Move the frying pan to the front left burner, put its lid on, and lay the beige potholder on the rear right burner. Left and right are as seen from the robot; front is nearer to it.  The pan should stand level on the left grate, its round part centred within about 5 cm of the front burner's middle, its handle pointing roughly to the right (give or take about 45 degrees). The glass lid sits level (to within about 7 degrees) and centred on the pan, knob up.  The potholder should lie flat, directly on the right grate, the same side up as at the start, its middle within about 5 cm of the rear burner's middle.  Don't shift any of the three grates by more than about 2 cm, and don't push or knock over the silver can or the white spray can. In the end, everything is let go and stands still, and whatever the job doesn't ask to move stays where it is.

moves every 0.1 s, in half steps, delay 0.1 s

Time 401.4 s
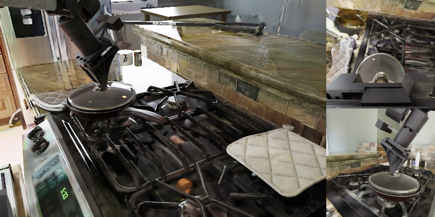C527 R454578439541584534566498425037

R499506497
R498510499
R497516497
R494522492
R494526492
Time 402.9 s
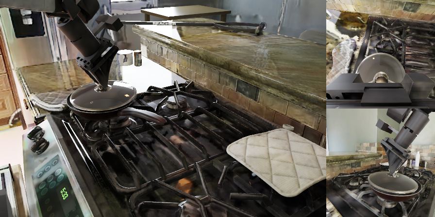C527 R454578439543583536566499425037

R495514496
R496512499
R496510499
R498508499
R498506499
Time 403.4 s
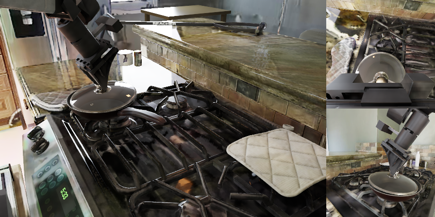C527 R454579439542584535566499425037

R500506500
R500506500
R502506501
R501504503
R501504503
R501504503
R501504503
R501504503
R501504503
R501504503
hold
R501502503500502500525
R501502503500502500525
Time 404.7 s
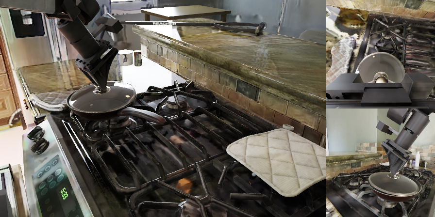C527 R453579438541584535566499425037

R502502501500500500524
hold
R500492500
R500492500
R500492500
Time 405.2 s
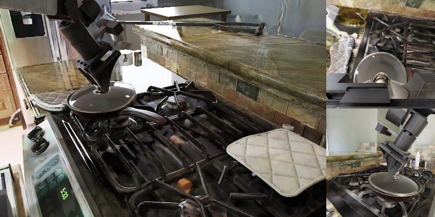C527 R453581439541585534566498425061

R500492500
R500492500
R500492500
R500494500
R500494500
R500494500
R500494500
R500494500
R500494500
R500494500
R500494500
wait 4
R498492499
R497484497
R492462493
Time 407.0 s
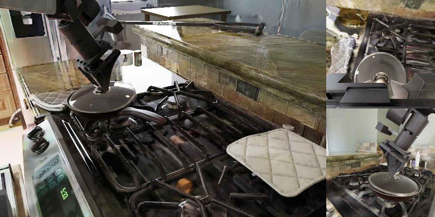C527 R453580438541584535566499425061

R490442492
R498432480508494494500
R510434467513490492500
R521452446514482490500
R532478429512476489500
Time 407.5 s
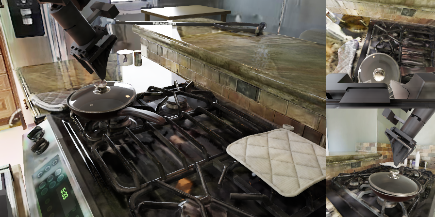C527 R455566434544579543568502427061

R525506430505474493500
R522516431502468494500
R521516435504464495500
R518514438504466495500
R518514438506464494500
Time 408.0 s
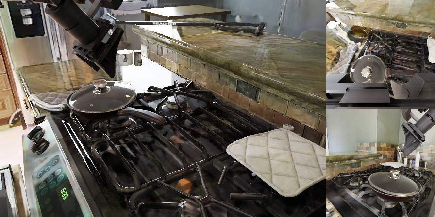C527 R463562419544572554575503434061

R520518439509462493500
R516522442506464494500
R516524444506462494500
R518524445511458493500
R517526447511462493500
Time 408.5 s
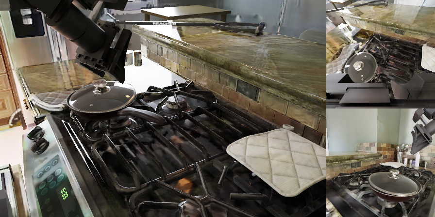C527 R470561405540564566584503446061

R511524457511462493500
R504522472511464493500
R502520475510468495500
R500526481507474498500
R499530485506478502500
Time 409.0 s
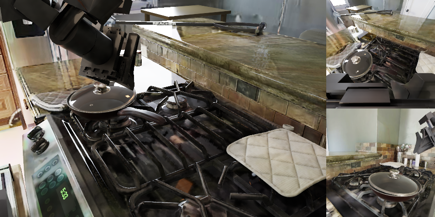C527 R475560394534555576591500459061

R499532491503482503500
R501536492502486507500
R501534490502488507500
R504534489502488507500
R505530487502490505500
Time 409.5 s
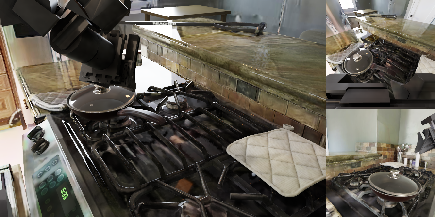C527 R476560391530551581594498467061

R505528491502490505500
R503524497500492506500
R502524501500494506500
R502522501500496506500
R504520501500498506500
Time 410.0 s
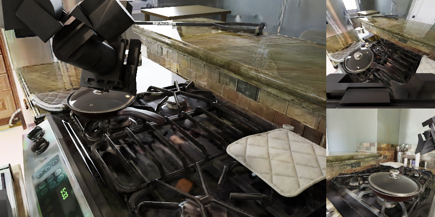C527 R476561390527550582595499470061

R504520501500498506500
R504520501498498506500
R503518499498498506500
R501512498
R500506500
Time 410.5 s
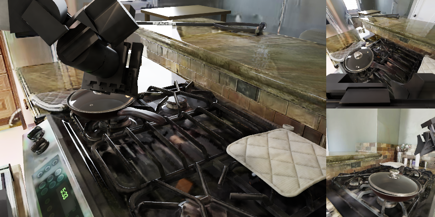C527 R477563390525551583596500471061

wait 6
R494498511497504501500
R486498522497506503500
R472500543492514506500
R456502559487522508500
R457506544488524511500
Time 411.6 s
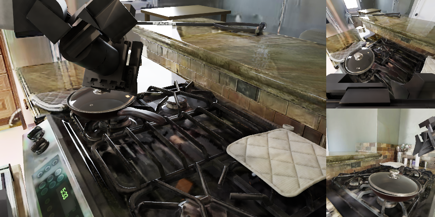C527 R475563395525552582596500471061

R461512539485530512500
R464516542483534513500
R461516545483534513500
R463512544483536511500
R469506546485540507500
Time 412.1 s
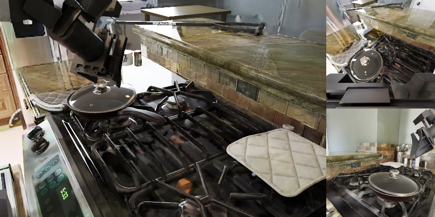C527 R464565409528563573592503462061

R475498546485538505500
R480494550486538504500
R481494555486540504500
R479496552488538504500
R481500555489538502500
